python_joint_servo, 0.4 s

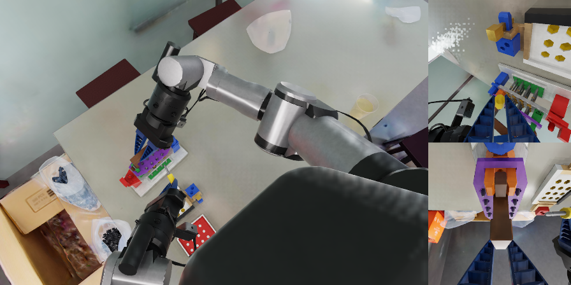R joints -62 -26 32 -42 -90 76 5, 462 -1 150, -6 70 -71, -100 -9 0, 18. L joints -8 26 -39 -118 23 49 -137, 351 -24 116, 49 -61 -63, 18 77 -61, 14. Camera 142 -1 886, 28 -23 -93, -64 -76 0
right.servo_j([-1.082, -0.450, 0.554, -0.738, -1.572, 1.333, 0.087])
right.gripper.move(0.018)
left.servo_j([-0.147, 0.457, -0.672, -2.066, 0.408, 0.848, -2.384])
left.gripper.move(0.014)

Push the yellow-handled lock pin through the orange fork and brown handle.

right.servo_j([-1.081, -0.446, 0.557, -0.733, -1.568, 1.328, 0.086])
right.gripper.move(0.003)
left.servo_j([-0.137, 0.263, -0.624, -1.812, 0.497, 0.586, -2.450])
left.gripper.move(0.000)
